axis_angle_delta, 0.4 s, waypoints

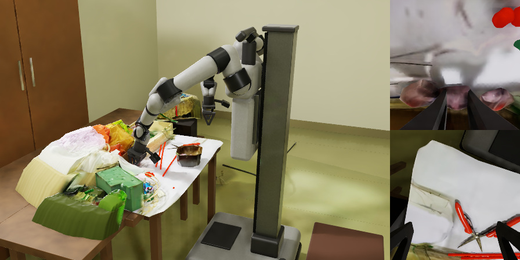R 249 -250 137, 0 0 -100, -36 93 0, 89. L 475 150 13, 34 1 -94, -1 100 1, 20. Camera -436 1681 831, 34 -87 -34, -93 -37 0

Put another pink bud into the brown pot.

right position: 0.0 0.0 0.0; rotation: 0.79 0.57 -0.23 0.1; gripper: 9.0
left position: -5.2 -1.9 6.4; rotation: -0.25 0.78 0.57 5.9; gripper: 0.7
